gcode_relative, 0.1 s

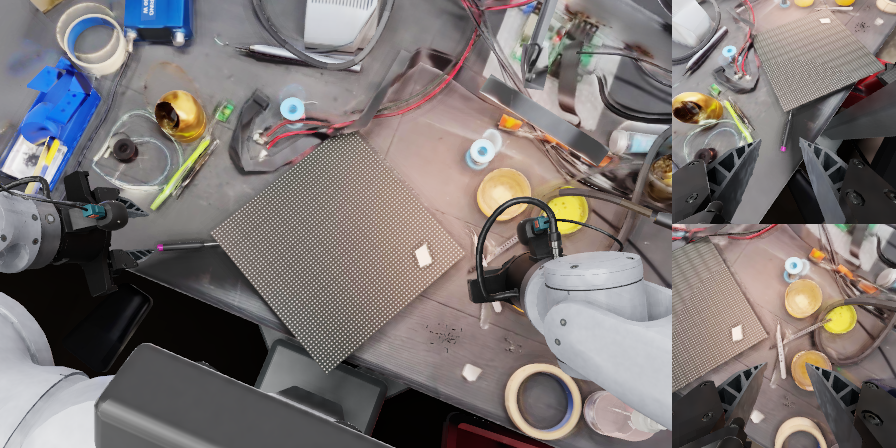R 294 -171 102, 27 11 -96, 51 -86 4, 44. L 163 269 100, 35 -34 -87, -77 -64 -6, 45. Camera 106 -15 874, 20 8 -98, 38 -93 0

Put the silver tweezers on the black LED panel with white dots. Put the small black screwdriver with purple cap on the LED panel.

T1 G91 G1 X0.0 Y0.2 Z-3.5 A-1.1 B2.1 C0.8 S44.3
T2 G91 G1 X0.9 Y-1.8 Z-3.3 A1.0 B0.9 C-1.9 S44.4
